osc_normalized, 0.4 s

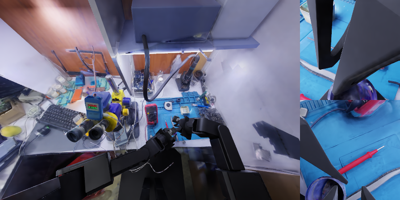R 366 -118 95, 18 53 -83, 95 -32 1, 21. L 344 -107 71, 52 -69 -50, -80 -61 0, 36. Base. Camera 219 22 654, 51 2 -86, 3 -100 0

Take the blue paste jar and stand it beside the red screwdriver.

[-0.020, 0.011, -0.011, 0.001, 0.012, 0.020, 1.00, 0.005, 0.002, 0.001, 0.000, 0.000, 0.000, 0.41, 0.000, 0.000, 0.000]
